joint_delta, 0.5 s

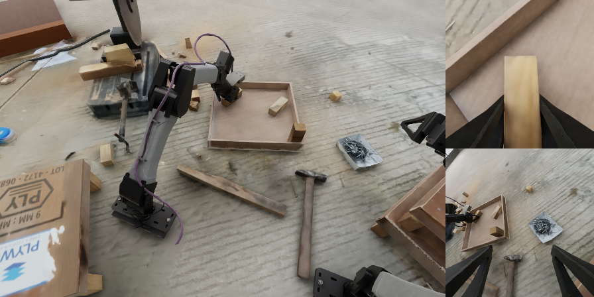R joints -17 73 70 -41 -33 1, 358 -323 302, 74 34 -59, 12 -92 -38, 79. L joints -5 143 113 -27 8 13, 598 233 35, 52 -19 -83, -35 -94 -1, 36. Camera -118 7 701, 53 20 -82, 36 -93 1

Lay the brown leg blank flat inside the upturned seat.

R500500500500500500499 L500503500504507509464
